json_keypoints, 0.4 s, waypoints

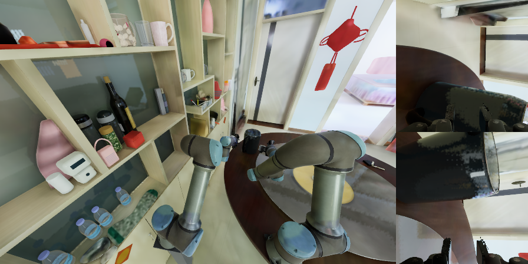R 635 -374 204, 90 -17 -40, 37 -21 91, 31. L 718 -141 179, 73 -42 -53, 50 -20 84, 30. Camera -247 21 915, 82 18 -54, 16 -98 -8
{"right": {"points": [527.2, -354.0, 252.3, 626.0, -368.6, 181.1, 644.5, -379.1, 226.8]}, "left": {"points": [630.2, -90.1, 242.8, 730.7, -145.8, 200.0, 705.9, -135.7, 157.9]}}

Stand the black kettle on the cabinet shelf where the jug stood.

{"right": {"points": [541.0, -332.9, 241.0, 640.0, -348.9, 170.6, 657.9, -359.9, 215.9]}, "left": {"points": [649.8, -85.6, 240.3, 750.2, -141.2, 197.2, 725.3, -131.0, 155.0]}}
